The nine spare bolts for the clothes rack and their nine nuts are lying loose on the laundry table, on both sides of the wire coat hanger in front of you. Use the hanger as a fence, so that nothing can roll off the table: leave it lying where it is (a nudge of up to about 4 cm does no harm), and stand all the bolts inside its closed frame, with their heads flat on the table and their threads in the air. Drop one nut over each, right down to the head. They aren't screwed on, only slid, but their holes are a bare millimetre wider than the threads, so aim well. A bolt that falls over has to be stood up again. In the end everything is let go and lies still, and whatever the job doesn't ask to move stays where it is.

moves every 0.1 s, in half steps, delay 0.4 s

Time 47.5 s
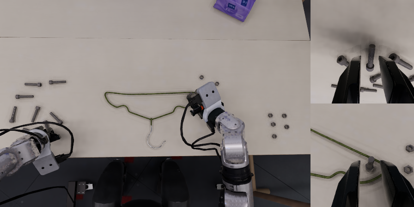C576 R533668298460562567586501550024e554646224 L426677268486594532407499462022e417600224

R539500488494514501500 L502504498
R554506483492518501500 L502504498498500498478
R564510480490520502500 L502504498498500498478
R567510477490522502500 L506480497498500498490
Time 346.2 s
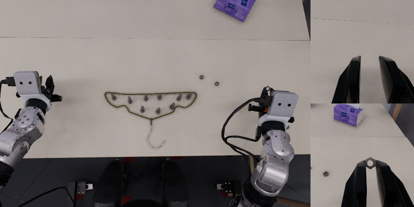C576 R577642294519536591598484486012e559646217 L427658305493548587600499509022e417621224

R419524477489478510490e514494484
R424526470487480510490e514494484
R431528464485482510490e512494484
R435528464485484510490e512494486
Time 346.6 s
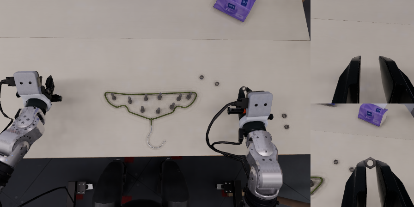C576 R562644294504539592599486502012e562645214 L427658305493548587600499509022e417621224

R441526463485484508490e510494488
R449526462485486508490e510494488
R457522462485488508490e508496489
R466520463485492506490e506496489
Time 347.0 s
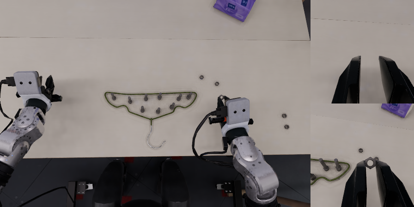C576 R548649289491547588598491515012e565643212 L427658305493548587600499509022e417621224

R473516468487494506490e505496491
R479514471489494506490e505498491
R487510480493496505490e503498491
R494504489e501498496
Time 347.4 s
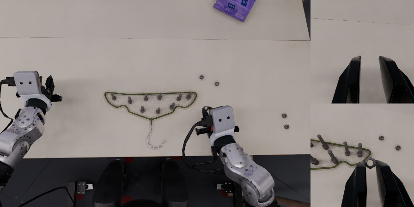C576 R539654283482554582597496525012e566642210 L427658305493548587600499509022e417621224

R499498496e502500498
R504496499
R506496501
R506494501
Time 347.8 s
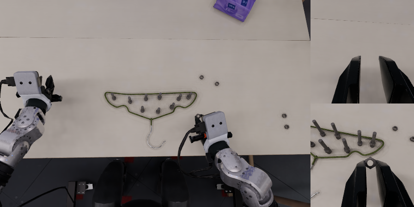C576 R535657278477559577596499529012e567641209 L427658305493548587600499509022e417621224

R506494501
R506494501
R507496503
R507496503
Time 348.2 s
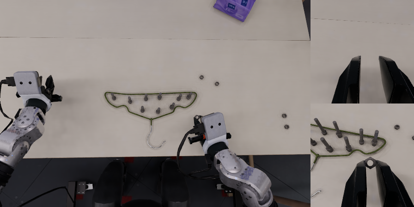C576 R534658278476559577595499530012e567641209 L427658305493548587600499509022e417621224

R509496503
R509496503
R509496503
R509496503
R509496503
R509496503
R509496503
R509496503
R509496503
R509494503
R509496503
R509496503
R509494503
R509494503
R509496503
R509496503
R509496503
R509494503
R495496505502500502490
R481498505505496503490
R459500507507490503490
R447500509509486505490
R438500508509482505490
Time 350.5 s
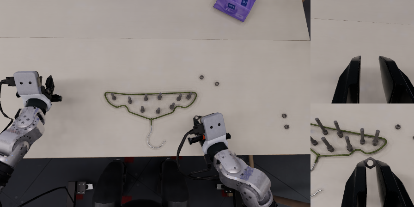C576 R534658278476559577595500530012e567642209 L427658305493548587600499509022e417621224

R438502508509482505490
R438502508509484505490
R439504510509484505490
R439504510509484505490
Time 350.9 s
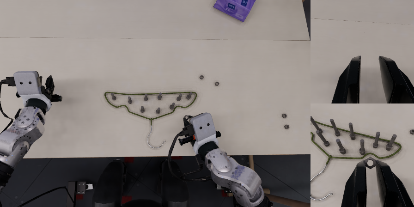C576 R526659278469557576592500538012e565643211 L427658305493548587600499509022e417621224

R445502511509486505490
R461500508507490505490
R469500507507492505490
R473498508507494505490
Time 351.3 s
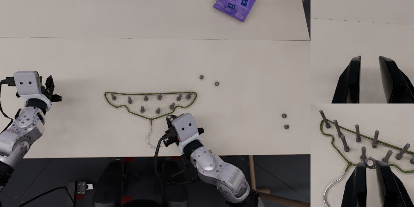C576 R513660278458553573587500549012e562645214 L427658305493548587600499509022e417621224

R473496510507494505490
R481498509505496503490
R485498508
R491496509503500504490
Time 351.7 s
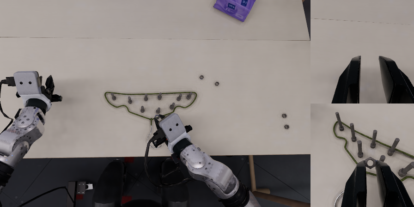C576 R506661279451550571582500557012e559646216 L427658305493548587600499509022e417621224

R494496513
R499500516
R497500519
R497498519
